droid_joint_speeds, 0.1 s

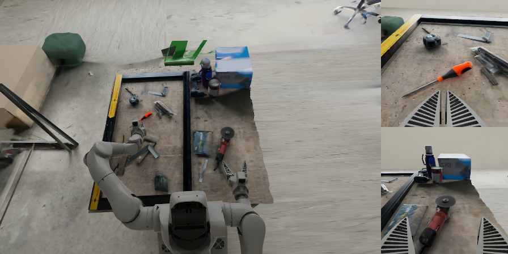R joints -128 4 9 -163 6 -16 5, 337 -274 212, 93 -3 -37, -3 -100 0, 119. L joints -53 41 158 -94 -133 -27 25, 711 351 83, 77 11 -63, 14 -99 0, 8. Camera -116 -16 1417, 51 0 -86, -4 -100 -2

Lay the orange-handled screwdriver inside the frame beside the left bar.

[0.00, 0.00, 0.00, 0.00, 0.00, 0.00, 0.00, 0.01, 0.33, -0.08, -0.25, 0.74, -0.25, 0.22, -0.27, 0.94]
